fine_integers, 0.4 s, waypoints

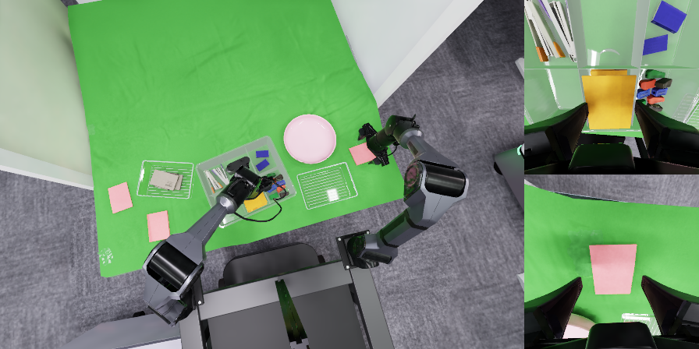R 324 -467 32, 1 -1 -100, -99 -10 -1, 95. L 266 3 75, 0 -1 -100, 19 -98 1, 75. Camera 142 -2 884, 22 -6 -97, -24 -97 0
32354,-46725,3201,-23332,21011,-171,9476,26645,337,7537,31193,2973,-31,7494

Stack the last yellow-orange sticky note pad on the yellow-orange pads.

32350,-46724,3189,-23341,21007,-167,9506,26429,458,5925,31160,2969,156,6486
